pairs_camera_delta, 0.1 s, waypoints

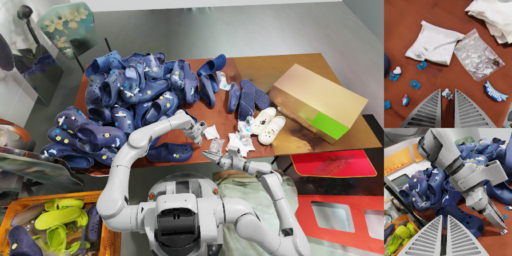R 73 146 1188, -85 -22 48, 53 -40 75, 7. L 57 96 1431, 26 36 89, 58 68 -45, 22. Camera 1298, -1 -55 -84

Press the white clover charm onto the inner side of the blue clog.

R: position x=+1 y=+0 z=+0 rotation rx=+0.0 ry=+0.1 rz=+0.0 grip=-1 | L: position x=+1 y=+2 z=+4 rotation rx=-0.2 ry=+0.7 rz=+0.2 grip=-7
